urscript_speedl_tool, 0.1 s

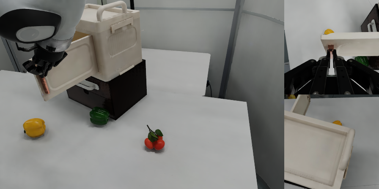R -323 303 590, -52 76 38, 59 0 81, 9. Camera 662, -3 56 83, 100 5 0

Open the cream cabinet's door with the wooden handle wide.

speedl(in_tool([0.001, 0.008, 0.000, 0.00, 0.00, 0.00]), a=5)
rq_move(255)
